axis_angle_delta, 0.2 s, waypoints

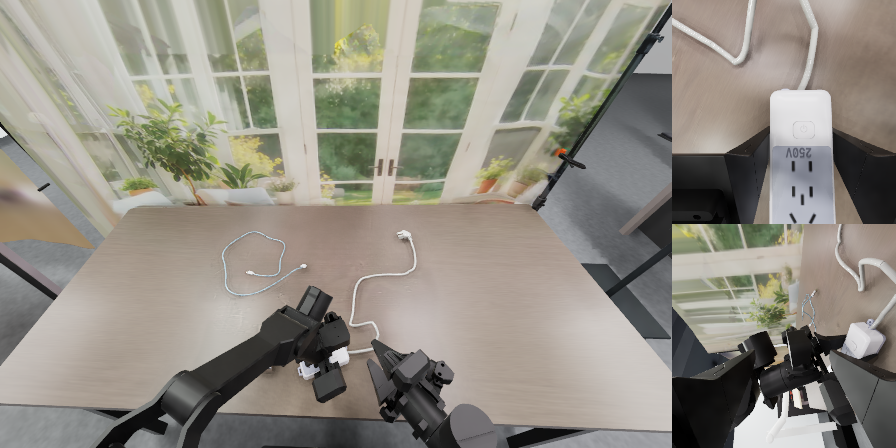R 285 -76 152, 78 62 -8, -12 2 -99, 72. L 325 12 23, 16 -37 -91, -92 -39 -1, 46. Camera 92 -4 693, 72 2 -70, 4 -100 1

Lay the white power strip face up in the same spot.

right position: 0.1 -0.2 -0.1; rotation: -0.57 0.82 0.07 0.2; gripper: 7.2
left position: 0.0 0.0 -0.3; rotation: 0.67 -0.24 -0.70 0.5; gripper: 7.2
